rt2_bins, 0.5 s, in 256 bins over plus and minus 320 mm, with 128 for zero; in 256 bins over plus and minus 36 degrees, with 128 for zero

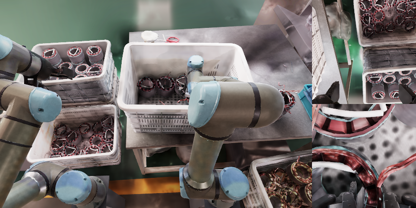R 512 -212 49, 0 0 -100, 26 97 0, 34. L 374 362 430, 47 -1 -88, 3 100 0, 88. Camera -124 -23 982, 54 1 -84, -2 -100 -2

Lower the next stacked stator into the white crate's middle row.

0 128 129 146 128 128 129 156 128 128 128 128 128 128 0
